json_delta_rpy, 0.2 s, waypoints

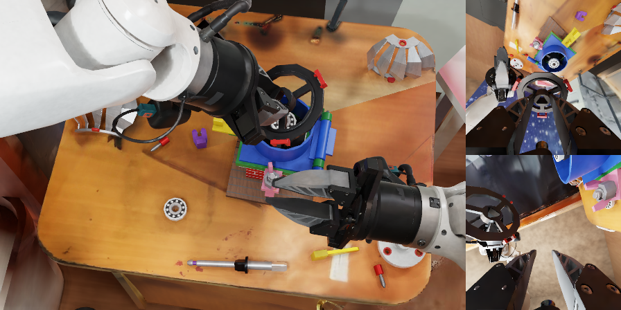R 345 -46 205, 15 97 17, -35 21 -91, 30. L 439 -41 271, 18 -60 -78, 93 35 -6, 27. Camera 95 19 924, 39 -1 -92, -2 -100 0

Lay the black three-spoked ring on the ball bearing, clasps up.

{"right": {"position": {"x": 0.4, "y": 0.1, "z": 0.4}}, "left": {"position": {"x": 6.6, "y": -0.5, "z": -5.8}, "rotation": {"roll": 2.0, "pitch": 0.9, "yaw": 0.1}, "grip": 0.00}}
